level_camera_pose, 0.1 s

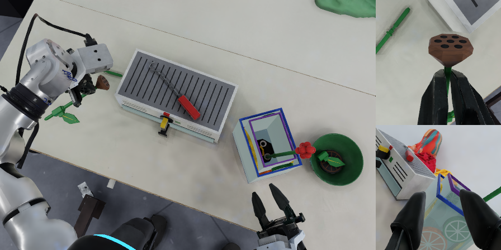R 147 695 54, -43 -12 90, 74 -61 27, 35. L -209 717 276, 21 98 3, 43 -6 -90, 6. Camera 827, 0 96 26, 100 0 0
R537674264457488590574439527035 L448679319521598503543494410006

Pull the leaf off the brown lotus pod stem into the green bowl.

R533674263462487592582449526036 L454675317530595504541491409000
